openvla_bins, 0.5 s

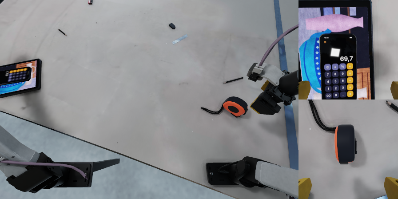R 368 -9 449, -10 31 94, 66 -69 30, 81. L -632 -150 537, -36 29 89, -20 -95 23, 93. Camera 561, 1 -37 -93

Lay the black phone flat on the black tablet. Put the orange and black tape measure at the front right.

128 128 128 129 128 128 223 128 128 128 128 128 128 255
